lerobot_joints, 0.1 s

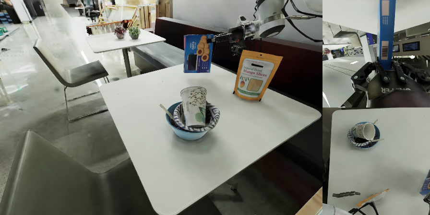R joints -47 70 28 -54 55 101 -107, 773 -193 202, 47 86 -19, -84 51 19, 39. Camera 121 441 422, 71 -37 -60, -48 -88 -4
{"j1.pos": -46.9, "j2.pos": 69.6, "j3.pos": 28.0, "j4.pos": -54.3, "j5.pos": 54.7, "j6.pos": 101.4, "j7.pos": -106.9, "grip.pos": 44}

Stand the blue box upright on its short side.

{"j1.pos": -46.1, "j2.pos": 67.0, "j3.pos": 28.7, "j4.pos": -59.3, "j5.pos": 54.1, "j6.pos": 105.1, "j7.pos": -116.3, "grip.pos": 0}
